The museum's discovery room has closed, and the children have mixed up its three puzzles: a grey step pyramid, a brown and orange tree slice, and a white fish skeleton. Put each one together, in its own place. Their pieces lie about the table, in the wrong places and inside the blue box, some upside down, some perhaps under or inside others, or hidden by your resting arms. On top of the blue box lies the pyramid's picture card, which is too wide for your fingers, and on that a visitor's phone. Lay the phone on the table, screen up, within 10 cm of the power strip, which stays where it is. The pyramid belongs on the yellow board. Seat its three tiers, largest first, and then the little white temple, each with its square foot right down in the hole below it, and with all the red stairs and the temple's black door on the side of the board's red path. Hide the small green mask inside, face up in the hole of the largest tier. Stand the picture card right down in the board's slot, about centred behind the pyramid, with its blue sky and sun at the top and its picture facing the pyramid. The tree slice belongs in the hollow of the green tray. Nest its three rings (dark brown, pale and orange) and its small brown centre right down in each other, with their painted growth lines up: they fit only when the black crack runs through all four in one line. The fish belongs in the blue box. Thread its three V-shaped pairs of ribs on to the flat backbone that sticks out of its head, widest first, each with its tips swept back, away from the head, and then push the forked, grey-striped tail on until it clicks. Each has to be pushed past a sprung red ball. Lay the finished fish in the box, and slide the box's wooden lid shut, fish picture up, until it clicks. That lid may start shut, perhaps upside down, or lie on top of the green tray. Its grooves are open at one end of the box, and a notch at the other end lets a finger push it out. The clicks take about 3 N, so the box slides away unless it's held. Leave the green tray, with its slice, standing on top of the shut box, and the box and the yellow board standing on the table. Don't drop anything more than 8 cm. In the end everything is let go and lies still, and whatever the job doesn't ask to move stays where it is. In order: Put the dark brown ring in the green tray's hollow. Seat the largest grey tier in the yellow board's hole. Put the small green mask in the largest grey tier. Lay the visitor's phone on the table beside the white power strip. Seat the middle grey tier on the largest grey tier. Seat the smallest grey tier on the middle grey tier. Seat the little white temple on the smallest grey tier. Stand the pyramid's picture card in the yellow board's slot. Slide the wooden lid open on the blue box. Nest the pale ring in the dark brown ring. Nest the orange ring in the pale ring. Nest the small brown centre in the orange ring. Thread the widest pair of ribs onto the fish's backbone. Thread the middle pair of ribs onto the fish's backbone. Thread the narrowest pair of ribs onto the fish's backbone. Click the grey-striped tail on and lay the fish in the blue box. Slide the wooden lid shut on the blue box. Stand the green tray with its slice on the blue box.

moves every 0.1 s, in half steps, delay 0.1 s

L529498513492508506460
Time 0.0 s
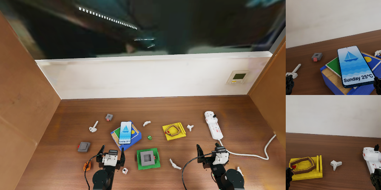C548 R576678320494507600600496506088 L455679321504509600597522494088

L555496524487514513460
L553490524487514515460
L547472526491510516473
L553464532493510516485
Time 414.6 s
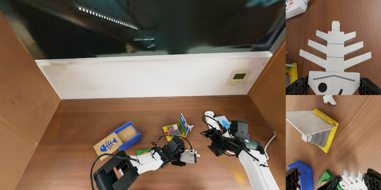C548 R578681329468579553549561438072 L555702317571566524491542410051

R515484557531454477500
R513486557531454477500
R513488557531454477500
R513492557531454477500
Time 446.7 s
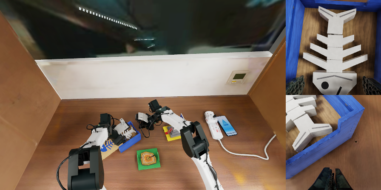C548 R487713368430571499499501600000 L461708350536587534562505422062

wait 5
L502476508506500500500
L503452516512502499500
L501434512512500499500
L498414510512500499500
L497396514516500499500
L493392516518500499500
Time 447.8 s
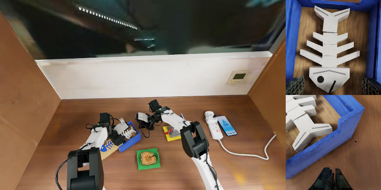C548 R487713368430571499499501600000 L461704348536587532562503422062

L484390505516500499460
L474388495514500501460
L472392495516500501460
L459406488516502503477
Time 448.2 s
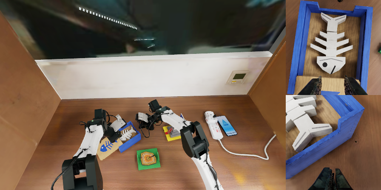C548 R487713368430571499499501600000 L458693346537587532563502423014

L449422476514502501495
L445432472514502503500
R496500498 L445448468514504503500
R494502496 L446462462512506501500
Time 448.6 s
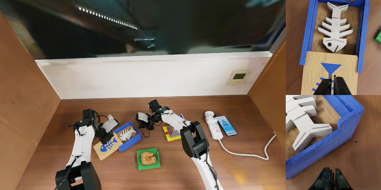C548 R487713368430571499499501600000 L449686340536587532565501424000

R492502494 L446476454508506502500
R490502490 L446490456506508500500
R487502487 L446502456504508500500
R485504483 L446510458502508500500
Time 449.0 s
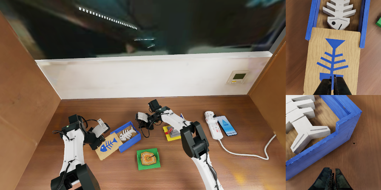C548 R486713369429570500499499600000 L438685333537587533566500425000

R487504483 L448524458502508498500
R489504482 L448534456502508498500
R493506484 L454534458500508498500
R495506486 L458542466502508500500
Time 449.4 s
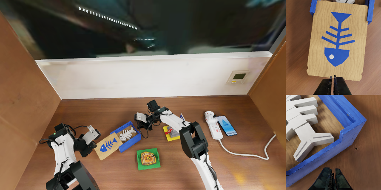C548 R484712368429570500499499600000 L427690326537587533567500426000

R497506486 L461552474504508502500
R497506486 L463556478504508502500
R497506488 L475558485502506500500
R499506488 L488556491
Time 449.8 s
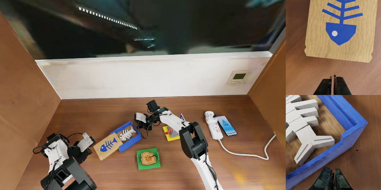C548 R483712368428570500499499600000 L420698321537587533566501425000

R501506488 L500552494
R501506488 L502544494
R501506488 L502534494
R502502494 L502520496
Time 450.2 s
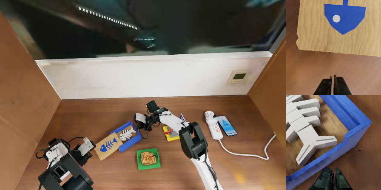C548 R483713367429570499499500600000 L418706320537587533565501424000

R502496500 L508512502
R502492502 L512510505498500498500
R502492502 L518510507
R502494502 L516508505
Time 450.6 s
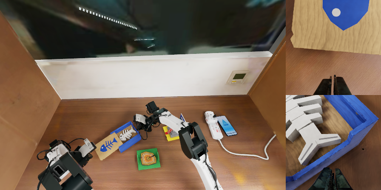C548 R483714366430571499499501600000 L418710320537587533565502424000

L514510503
L510514504496500500500
L510516502
L512512501
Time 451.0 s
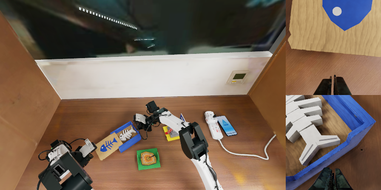C548 R483713366430571499499501600000 L418711320536587534565502424000

L510508500
L510504502
L508504502
L508504500
L508504500
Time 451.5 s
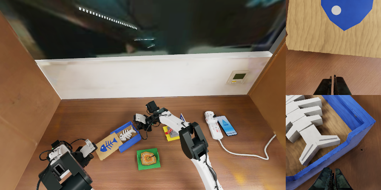C548 R483713366430571499499501600000 L419712320536587534565502424000

L506504500
L504502500
hold
hold
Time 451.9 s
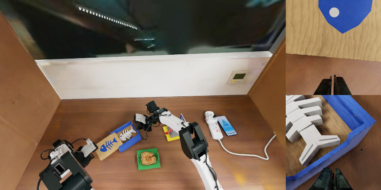C548 R483713366430571499499501600000 L420712320537587532565501424000

hold
L500494500502502502500
L498488502504502504500
L496482504506502506500
L496482504506502506500
R496500498 L502484508506500506500
R494502494 L506484510506500506500
R494502496 L508484510506500506500
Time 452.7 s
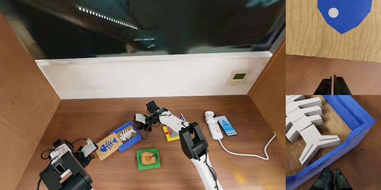C548 R483713366430571499499500600000 L420712321537587532565500424000

R492500494 L506484510506500506500
R490498492 L509484512506500504500
R488498493 L506484510506500504500
R490498492 L507482512506500504500
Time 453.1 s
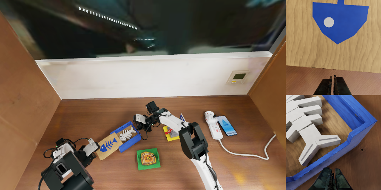C548 R483714366429571499499500600000 L422713321537588532564501424000

R492496494 L507480514508498504500
R494496496 L507478516508498504500
R494496496 L507478516508498504500
R494494496 L507478518508498504500
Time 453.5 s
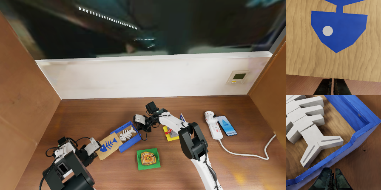C548 R483714365430571499499501600000 L424713322537588532564501424000

R496494498 L511478520508500504500
R498494500 L511478516506500502500
R500494502 L511478518508500502500
R498496500 L511476522508500502500
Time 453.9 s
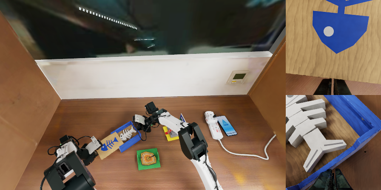C548 R482714365430572499500501600000 L425712324535588531565501424000

R498496500 L513474525510500500500
R498496498 L513472525512500499500
R498496498 L515468529514502499500
R496496496 L518466533514502499500
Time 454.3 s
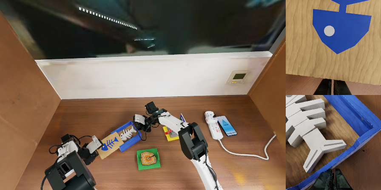C548 R482714365431572500500500600000 L425713324533589530566501425000

R496496496 L520464535516502497500
R496496496 L516464533516502497500
R494496494 L516464535516502497500
R494498494 L516462535516502499500
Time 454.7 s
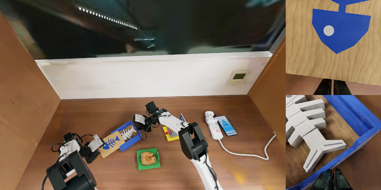C548 R483714366431572500500500600000 L427712326534589530565501424000

R496498496 L510462536516500501500
R496500498 L505462532516500501500
R498500498 L505460532516500501500
L504460534514498503500
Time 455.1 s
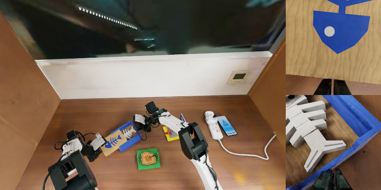C548 R482713365430571499500501600000 L430712328535589530565501424000

L504458534514498505500
L504460534514498505500
L502460534516498505500
L502462534514500505500
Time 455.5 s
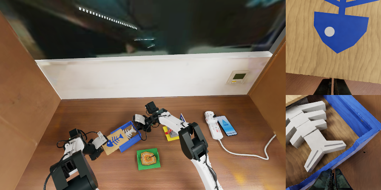C548 R482713365430571499499501600000 L432711330535589531565501424000

L503462532514500503500
L504464534514500503500
L502462534514498505500
L502462534514498503500
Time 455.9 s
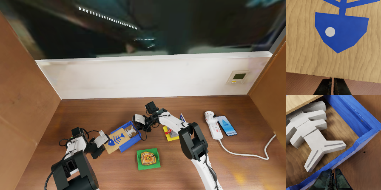C548 R482713365429571499499501600000 L434711332535588531564501424000

L503462532514498503500
L504462534514498505500
L506462534514500505500
L503464532514500505500
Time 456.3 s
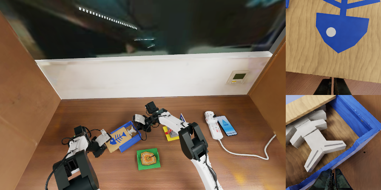C548 R482713365429571499499501600000 L437710334535588531565501424000

L499464530514498505500
L499468528512498503500
L503472528510498504500
L503474528510498504500
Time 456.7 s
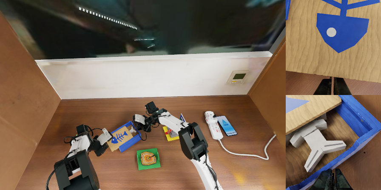C548 R482713365429571499499501600000 L439710335535588532565502424000

L505478528508500502500
L503482526506498502500
L505484526506500502500
L501486526506498502500
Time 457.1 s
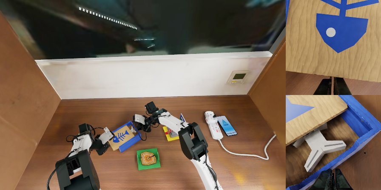C548 R482713365429571499499501600000 L441710336536588532565501424000

L501486526506498502500
L503484528506498502500
L505482528506500502500
L505482530508500502500
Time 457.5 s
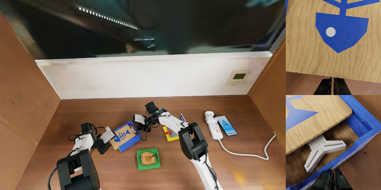C548 R482713365429571499499501600000 L443711337536588531565501424000

L505480532508500502500
L503480532508498502500
R500498500500500502500 L503476532510500500500
R498498498 L504474534512500497500
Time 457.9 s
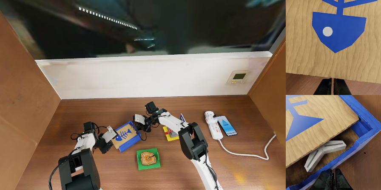C548 R482713365429571499499501600000 L445711338536588531565500424000

R496496494498498504500 L506470534514502495500
R498496492 L505470532514502495500
R496496490496496504500 L508470534514502495500
R493496486496496504500 L510472536514504495500
